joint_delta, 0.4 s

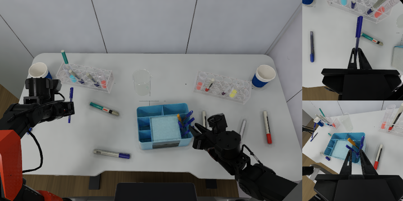R joints 38 81 -23 -30 -6 24, 260 -141 149, 76 47 -44, 37 -88 -30, 20. L joints 1 100 -64 25 -8 -4, 349 316 104, 52 -10 -85, 2 -99 13, 7. Camera 5 -5 853, 45 1 -89, 1 -100 -1

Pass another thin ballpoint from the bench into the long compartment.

R465511348633631498501 L411423545446487490493
